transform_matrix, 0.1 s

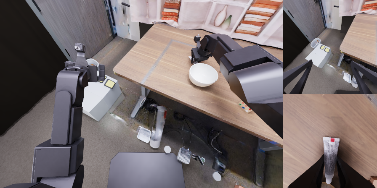R 758 -296 20, 24 4 -97, 19 -98 1, 31. L 582 255 144, 84 6 -54, -2 -99 -13, 99. Base. Camera 215 22 518, 52 2 -85, 1 -100 -1
right matrix: 0.950 0.193 0.245 0.758 0.189 -0.981 0.040 -0.296 0.248 0.008 -0.969 0.020; gripper: 0.031
left matrix: 0.543 -0.016 0.839 0.582 -0.115 -0.992 0.055 0.255 0.832 -0.127 -0.541 0.144; gripper: 0.099
base: 0.000 0.000 0.000

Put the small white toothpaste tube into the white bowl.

right matrix: 0.961 0.193 0.196 0.768 0.192 -0.981 0.026 -0.297 0.197 0.013 -0.980 0.063; gripper: 0.025
left matrix: 0.545 -0.017 0.838 0.582 -0.114 -0.992 0.055 0.255 0.830 -0.125 -0.543 0.144
